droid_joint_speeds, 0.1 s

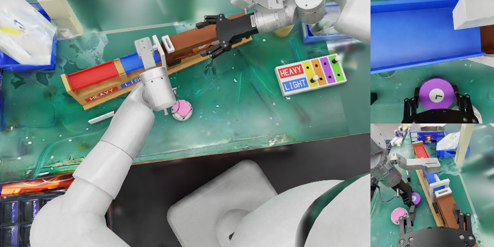R joints 58 64 -72 -93 62 10 35, 500 -124 196, 39 82 -42, 90 -43 0, 70. L joints -69 19 91 -77 -133 36 62, 486 36 18, 25 -5 -97, -21 -98 0, 61. Camera 192 124 948, 19 -12 -97, -53 -85 0

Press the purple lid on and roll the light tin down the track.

[0.00, 0.00, 0.00, 0.00, 0.00, 0.00, 0.00, 0.00, 0.00, 0.00, -0.01, 0.00, 0.01, -0.01, -0.02, 0.29]
